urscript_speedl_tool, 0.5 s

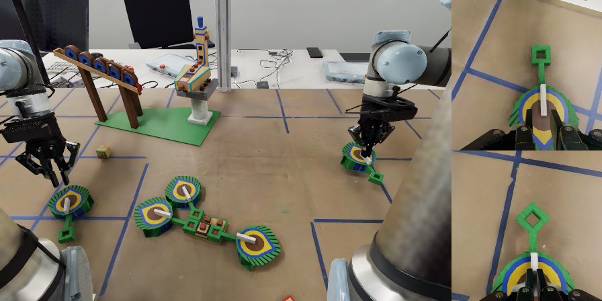R 407 502 549, 4 97 -26, -98 0 -18, 6. L -417 479 424, 13 91 -38, -94 0 -33, 21. Camera 587, 0 67 75, 100 1 0

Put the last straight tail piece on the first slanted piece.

speedl(in_tool([0.000, 0.000, 0.000, 0.00, 0.00, 0.00]), a=5) # right
rq_move(254) # right
speedl(in_tool([-0.001, -0.002, 0.000, 0.00, -0.01, 0.00]), a=5) # left
rq_move(195) # left
